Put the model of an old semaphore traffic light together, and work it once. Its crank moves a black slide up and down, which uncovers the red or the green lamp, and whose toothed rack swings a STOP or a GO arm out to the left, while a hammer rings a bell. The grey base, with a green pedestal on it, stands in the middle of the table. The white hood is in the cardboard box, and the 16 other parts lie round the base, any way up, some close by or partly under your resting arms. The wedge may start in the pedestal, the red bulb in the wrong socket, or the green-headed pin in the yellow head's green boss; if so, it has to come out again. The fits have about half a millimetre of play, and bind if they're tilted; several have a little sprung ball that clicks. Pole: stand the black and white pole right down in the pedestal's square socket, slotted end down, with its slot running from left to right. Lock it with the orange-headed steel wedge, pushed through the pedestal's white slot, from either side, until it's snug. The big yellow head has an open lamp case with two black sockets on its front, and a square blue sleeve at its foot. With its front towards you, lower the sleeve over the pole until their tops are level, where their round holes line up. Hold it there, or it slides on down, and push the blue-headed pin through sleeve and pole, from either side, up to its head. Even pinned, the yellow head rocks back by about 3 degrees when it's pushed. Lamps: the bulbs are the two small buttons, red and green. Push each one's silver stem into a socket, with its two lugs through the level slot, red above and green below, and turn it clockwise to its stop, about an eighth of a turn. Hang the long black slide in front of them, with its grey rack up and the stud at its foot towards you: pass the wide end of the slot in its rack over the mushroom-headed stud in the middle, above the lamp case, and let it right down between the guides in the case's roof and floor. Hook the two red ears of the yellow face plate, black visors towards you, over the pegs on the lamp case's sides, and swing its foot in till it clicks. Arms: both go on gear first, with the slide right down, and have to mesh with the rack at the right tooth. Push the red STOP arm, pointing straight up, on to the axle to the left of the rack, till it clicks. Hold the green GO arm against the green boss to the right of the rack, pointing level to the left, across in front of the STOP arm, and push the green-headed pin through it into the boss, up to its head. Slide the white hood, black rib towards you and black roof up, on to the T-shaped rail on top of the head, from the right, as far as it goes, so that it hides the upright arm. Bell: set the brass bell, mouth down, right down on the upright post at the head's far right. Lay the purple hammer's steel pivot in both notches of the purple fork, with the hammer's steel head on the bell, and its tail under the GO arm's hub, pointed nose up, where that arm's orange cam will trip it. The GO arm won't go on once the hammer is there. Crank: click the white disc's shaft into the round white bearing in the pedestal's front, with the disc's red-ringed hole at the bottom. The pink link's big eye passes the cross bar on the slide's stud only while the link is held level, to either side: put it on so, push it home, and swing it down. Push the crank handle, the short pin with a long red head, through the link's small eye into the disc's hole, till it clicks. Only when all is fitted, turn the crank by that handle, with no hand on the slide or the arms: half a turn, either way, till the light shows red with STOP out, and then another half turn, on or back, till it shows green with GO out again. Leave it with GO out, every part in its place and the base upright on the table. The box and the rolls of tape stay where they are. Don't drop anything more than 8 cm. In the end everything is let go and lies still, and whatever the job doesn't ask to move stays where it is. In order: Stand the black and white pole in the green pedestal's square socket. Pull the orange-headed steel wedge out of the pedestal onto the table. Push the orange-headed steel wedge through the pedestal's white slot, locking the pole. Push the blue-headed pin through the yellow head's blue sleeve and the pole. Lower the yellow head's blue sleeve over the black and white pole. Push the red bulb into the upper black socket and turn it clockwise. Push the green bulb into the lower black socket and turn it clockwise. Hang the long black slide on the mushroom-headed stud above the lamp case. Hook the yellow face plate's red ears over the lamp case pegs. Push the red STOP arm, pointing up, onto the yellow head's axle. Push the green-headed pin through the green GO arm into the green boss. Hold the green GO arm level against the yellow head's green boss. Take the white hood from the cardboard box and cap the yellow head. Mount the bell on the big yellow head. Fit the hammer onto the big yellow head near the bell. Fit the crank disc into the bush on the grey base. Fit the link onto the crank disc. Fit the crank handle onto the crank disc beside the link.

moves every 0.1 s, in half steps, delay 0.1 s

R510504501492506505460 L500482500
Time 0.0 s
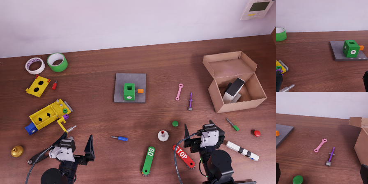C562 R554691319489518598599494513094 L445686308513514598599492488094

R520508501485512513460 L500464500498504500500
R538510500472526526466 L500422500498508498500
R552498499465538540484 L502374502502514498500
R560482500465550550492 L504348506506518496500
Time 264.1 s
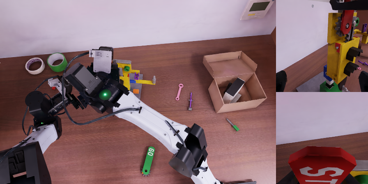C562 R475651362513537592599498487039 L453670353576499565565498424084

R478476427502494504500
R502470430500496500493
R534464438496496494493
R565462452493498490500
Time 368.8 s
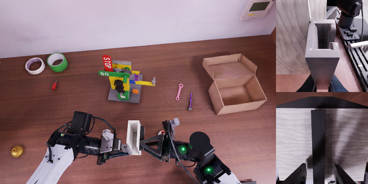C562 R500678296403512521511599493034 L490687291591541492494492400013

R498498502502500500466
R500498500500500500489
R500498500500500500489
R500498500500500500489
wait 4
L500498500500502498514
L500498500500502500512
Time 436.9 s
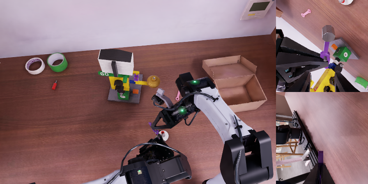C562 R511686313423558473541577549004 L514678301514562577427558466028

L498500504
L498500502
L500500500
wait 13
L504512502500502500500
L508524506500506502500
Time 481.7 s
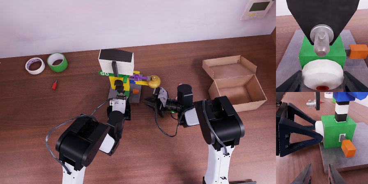C562 R504714354407522529530500595021 L481719359512527595599499488046

R516512531504516500485 L508500498500502500513
R523526555504528500495 L506502498500502500512
R528548570498536500500 L504504494
R510560567492532500500 L504506492
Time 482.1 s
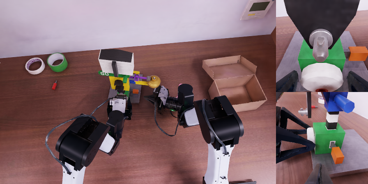C562 R505713359409517538538493592001 L481719360512527596599499488058

R492548564492526500500 L504506494
R481528551496516500500 L503504490
R474520536498510500500 L503504486
R479518523 L501500476
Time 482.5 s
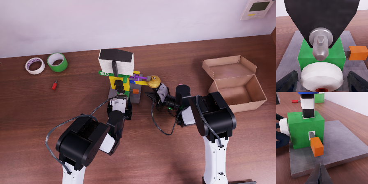C562 R505717366414519547547495588001 L481719360512527596599499488058

R487520515 L498498466
R493518514 L495494456
R493518512 L497484454
R491518509 L500472460
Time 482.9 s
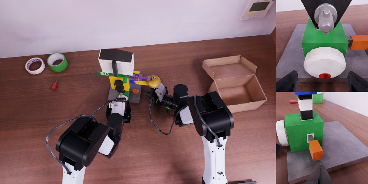C562 R504718367414519548548495587001 L480721355512530595599500487058

R491518509 L500468466506498496500
R494514506 L500470470
R496506504 L500474470
L498474472
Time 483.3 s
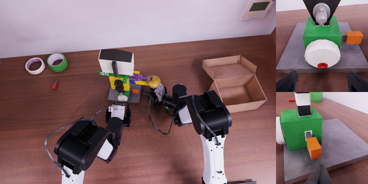C562 R503720368415519548548495587001 L480720352512530595599500487058

L498474472
L498476474
L499476476
L499476480
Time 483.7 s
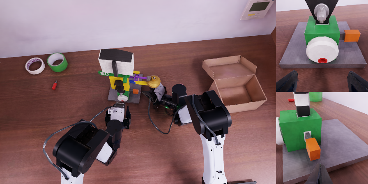C562 R503720368415519548548495587001 L479719349512530595599500488058

L499478484
L499478486
L501480488
L501480488
L501478488
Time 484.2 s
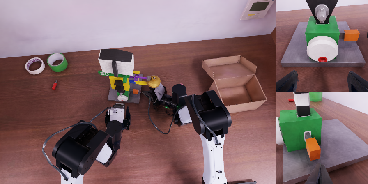C562 R503720368415519548548495587001 L479718348512529595599500488058

L501482490
L498490494
L498498496
hold
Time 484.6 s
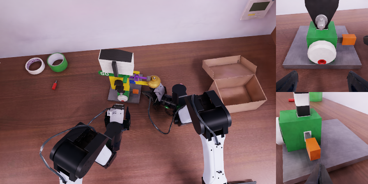C562 R503720368415519548548495587001 L479716347512527595599499488058

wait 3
R496500502
R492500502
R488502503
R486502503
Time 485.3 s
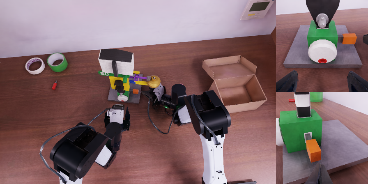C562 R502720368414519548548495588001 L479716347511527595599499488058

R486502503
R486502503
R488502503
R488502503
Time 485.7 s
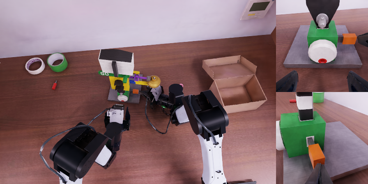C562 R499720368414519548548495588001 L479716347511527595599499488058

R490502503
R490502503
R494502502
R494502502
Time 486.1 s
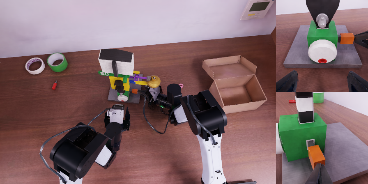C562 R498720369415519549548495587001 L479716347511527595599499488058

R494502500
R494502500
R494502498
R494502498
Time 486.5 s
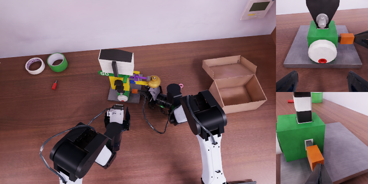C562 R498720369415519549549495587001 L479716347511527595599499488058

R494500498
R496500498
R496500498
R496500498
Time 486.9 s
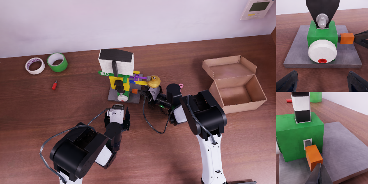C562 R498720370415519550550495587001 L479716347511527595599499488058

R496500498
R496500498
R496500498
R496500498
hold
R496500498
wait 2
R504500498 L488494501500506500500
R512500501500502500500 L476488503500512500500
R520500499 L458474503500526502500
R528500500 L442464504502536504500
R542500495500500500496 L440460498502548504500
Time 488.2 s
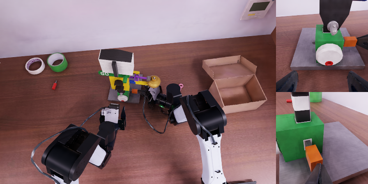C562 R498720370415519550550495587001 L471711348518526595598497482058

R557498487 L448464493502558506500
R575494479496504498500 L457464487502564504500
R592488478492510496500 L461460484504568504500
R593472490485522491528 L465450486506570502500
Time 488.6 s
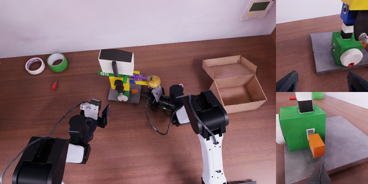C562 R504724366415524548549502587000 L457707347537530588593496462058

R586454503479532489528 L462434494514570501500
R581448515473542484517 L460424496518568501500
R583454525467550480500 L458424493520566501500
R588460531463558478500 L468430494524558501500
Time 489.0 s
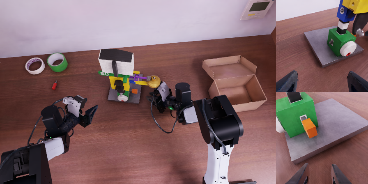C562 R511721363425543549561516578028 L448702346561532573579489439058

R589458544465560478500 L474436496528548504500
R589448554469562476500 L488458497526532504500
R589444554469562476500 L492474500522520503500
R593444552469564476500 L494490502512512501500
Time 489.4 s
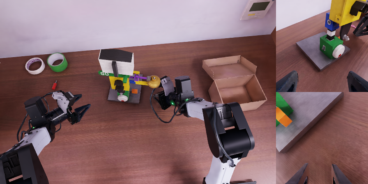C562 R520721365446569548580526553028 L445694345573526564567496425058

R597446550467564476500 L490494505508506500500
R597446548467564476500 L487496509
R593450548467562476500 L487498509
R593468544463562476500 L490502507
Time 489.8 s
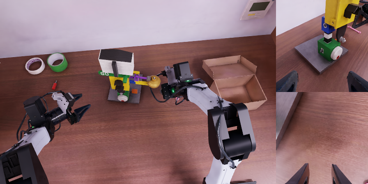C562 R528713368468586539594524525028 L445693346574524563565499424058

R598488536457562475500 L494504504
R600492534457564475500 L498504502
R600488536460562473500
R592496536465558476500
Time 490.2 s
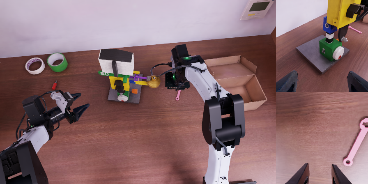C562 R537711370488598515599513493028 L444693346574524562564499424058

R586510535469554476500
R573528527481540483500
R561538522493530488500
R551526511496520492500
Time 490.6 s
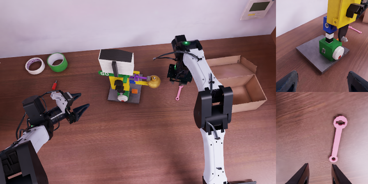C562 R543714374498600502597503474028 L444693346574524562564499424058

R548510507498514492500
R546504507500510494500
R544502507500510494500
R544502505500510494500
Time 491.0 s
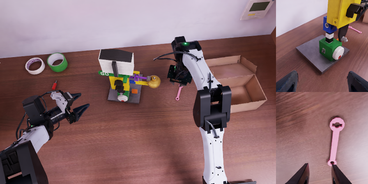C562 R543715374499600501596502472028 L444693346574524562564499424058

R544502505500508494500
R538502502500506496500
R524502501
R508502498
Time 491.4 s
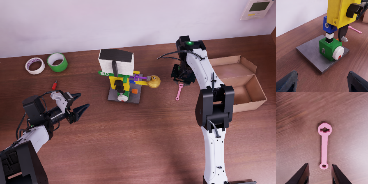C562 R549715375501600502595500468028 L444693346574524562564499424058

hold
R496502498
R496502498
R498502498
R498502498
R498502498
R496502498
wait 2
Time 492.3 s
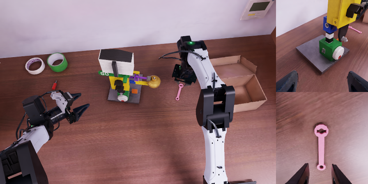C562 R549716375501600501595499468028 L444693346574524562564499424058

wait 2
R498506498
R496512498
R494514496
R494512500
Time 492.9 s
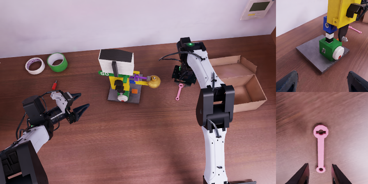C562 R549718374501600501595499468028 L444693346574524562565499424058

R494504500
R494498500
R494496500
R494496500
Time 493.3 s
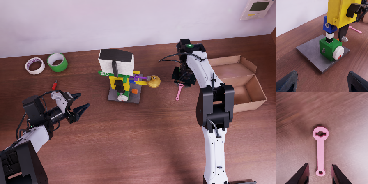C562 R549720374501600501595499468028 L444693346574524562565499424058

R494512500
R494524500
R494520498
R496518498
R496520500
